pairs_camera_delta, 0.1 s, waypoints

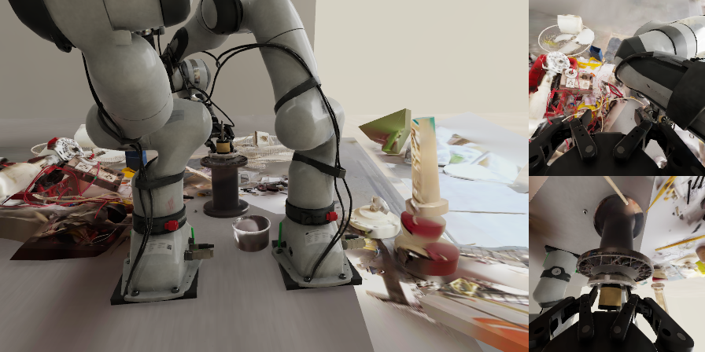R -134 -88 1098, 48 76 -45, 79 -14 60, 62. L -349 -268 1032, -5 69 72, 99 -8 15, 89. Camera 447, 0 -96 -29

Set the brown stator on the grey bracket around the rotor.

R: position x=+1 y=-1 z=-2 rotation rx=-0.2 ry=+0.2 rz=+0.3 grip=+1
